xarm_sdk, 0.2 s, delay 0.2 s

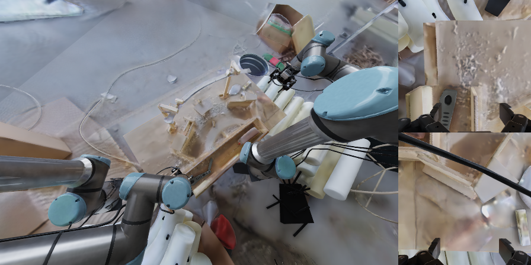R 510 -661 168, 0 0 -100, 87 49 0, 88. L 22 32 120, 3 -2 -100, 89 45 2, 88. Camera 74 -3 765, 29 -13 -95, -17 -98 9
right.set_servo_cartesian([509.7, -660.6, 167.8, -179.8, -0.2, 119.3])
right.set_gripper_position(850)
left.set_servo_cartesian([21.9, 31.6, 120.2, 179.1, 1.5, 116.9])
left.set_gripper_position(850)

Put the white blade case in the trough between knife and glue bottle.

right.set_servo_cartesian([658.9, -603.1, 95.2, -179.9, -0.1, 127.7])
left.set_servo_cartesian([21.9, 31.6, 120.3, 179.1, 1.5, 116.9])
left.set_gripper_position(846)
